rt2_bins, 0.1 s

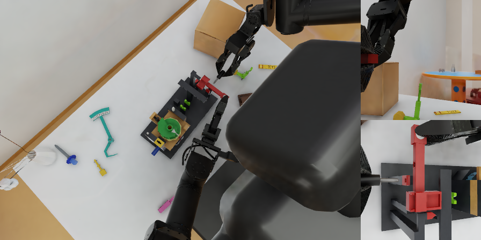R 290 -250 148, -6 49 -87, 99 12 1, 15. L 213 -180 160, 38 -92 1, 0 -1 -100, 12. Camera 140 119 1049, 14 -14 -98, -70 -71 0

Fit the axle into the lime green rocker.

0 128 128 128 128 128 128 255 128 128 127 128 128 128 255
